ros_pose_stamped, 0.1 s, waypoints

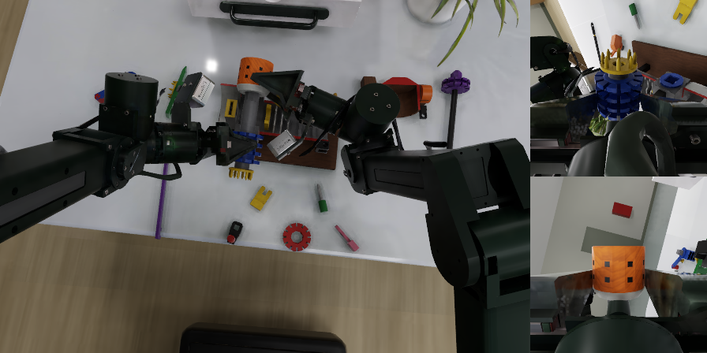R 498 42 223, 35 94 3, 24 -5 -97, 53. L 398 66 203, 25 -79 -56, 24 61 -76, 56. Camera 207 12 773, 24 2 -97, 7 -100 0
right_pose: {position: {x: 0.4977, y: 0.0417, z: 0.2231}, orientation: {x: -0.694, y: 0.037, z: -0.212, w: 0.687}}
right_gripper: {position: 0.0530}
left_pose: {position: {x: 0.3975, y: 0.0657, z: 0.2030}, orientation: {x: 0.054, y: 0.881, z: -0.439, w: 0.166}}
left_gripper: {position: 0.0556}

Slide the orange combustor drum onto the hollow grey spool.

right_pose: {position: {x: 0.4843, y: 0.0454, z: 0.2214}, orientation: {x: -0.693, y: 0.031, z: -0.212, w: 0.689}}
right_gripper: {position: 0.0120}
left_pose: {position: {x: 0.3976, y: 0.0654, z: 0.2034}, orientation: {x: 0.057, y: 0.880, z: -0.441, w: 0.165}}
left_gripper: {position: 0.0148}
